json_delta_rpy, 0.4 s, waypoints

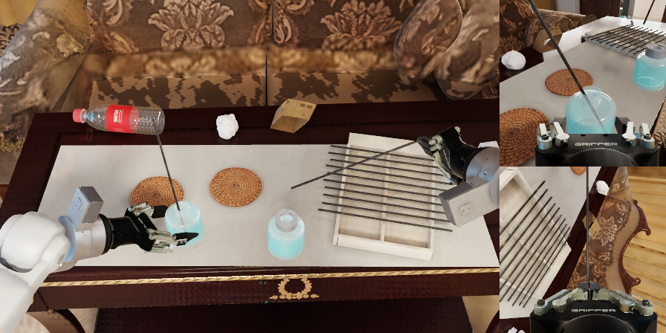R 702 -273 218, 84 23 -48, 37 40 84, 2. L 673 143 34, 51 -70 -50, -81 -58 0, 68. Camera 8 -3 886, 69 2 -72, 1 -100 -2

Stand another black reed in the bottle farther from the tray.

{"right": {"position": {"x": 29.8, "y": 111.7, "z": 68.8}, "rotation": {"roll": -19.2, "pitch": -7.5, "yaw": 18.0}, "grip": 0.00}, "left": {"rotation": {"roll": 0.0, "pitch": 0.1, "yaw": 0.1}, "grip": 0.56}}
